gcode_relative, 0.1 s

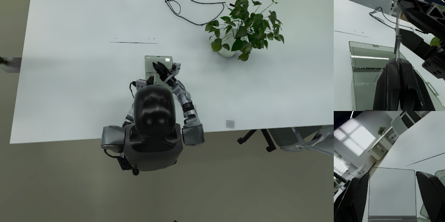R 383 -35 148, 77 64 8, 48 -49 -72, 52. L 320 -14 118, 92 -39 -4, -35 -86 36, 1. Camera -70 53 926, 25 -16 -95, -4 -99 16

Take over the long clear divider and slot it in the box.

T1 G91 G1 X0.0 Y0.0 Z0.0 A0.2 B-0.3 C-0.1 S68.1
T2 G91 G1 X0.0 Y0.6 Z-0.3 A0.0 B0.0 C0.0 S0.0
